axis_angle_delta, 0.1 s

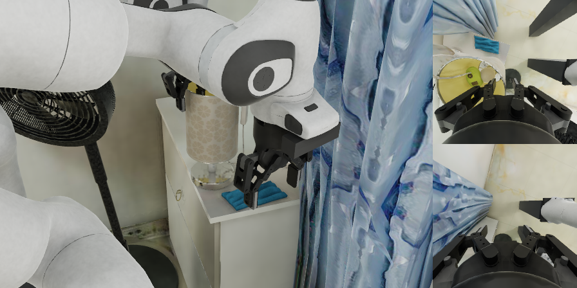R 328 -230 306, -1 0 -100, -100 0 1, 85. L 452 177 254, 0 0 -100, -100 4 0, 42. Camera -146 -691 848, 51 65 -56, 79 -61 0

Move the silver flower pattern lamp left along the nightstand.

left position: 0.0 0.0 0.0; rotation: 0.99 0.00 0.13 0.1; gripper: 3.8
